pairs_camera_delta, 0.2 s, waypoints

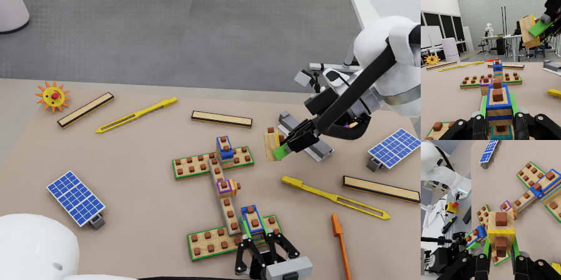R 158 25 717, -75 58 32, 22 -24 95, 31. L 95 188 687, -24 -74 63, 97 -18 15, 32. Camera 738, 0 -64 -77

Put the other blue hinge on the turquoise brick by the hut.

R: position x=+2 y=+33 z=+42 rotation rx=+19.3 ry=-16.3 rz=-3.1 grip=-31 | L: position x=+0 y=+0 z=+0 rotation rx=+0.3 ry=+0.0 rz=+0.7 grip=-32
